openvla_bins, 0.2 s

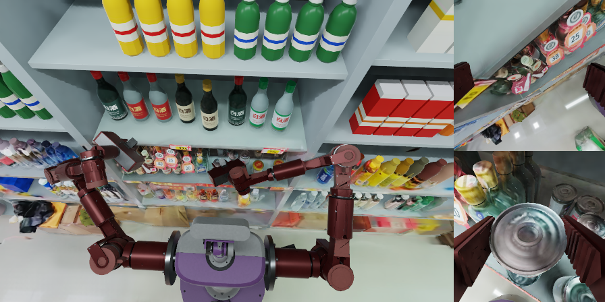R -40 62 1182, -36 -30 89, 90 -37 24, 51. L -376 -5 959, 2 -5 100, 74 67 2, 92. Camera 1194, 1 -53 -85

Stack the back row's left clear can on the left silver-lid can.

128 130 127 128 128 128 112 128 128 128 128 128 128 255
